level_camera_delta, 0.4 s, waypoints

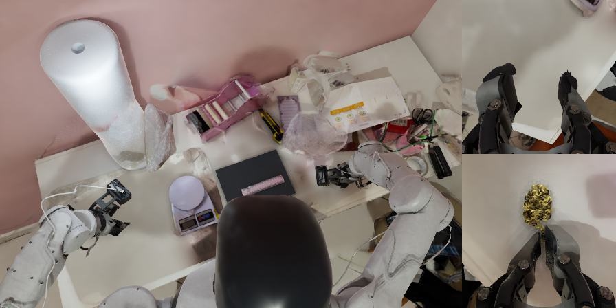R 403 1284 398, -24 97 0, -4 -1 100, 4. L -331 1080 210, 24 93 28, 76 0 -65, 45. Camera 1295, 1 93 37, 100 -1 0

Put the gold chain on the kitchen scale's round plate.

R500492499500500500497 L500500500500500500501
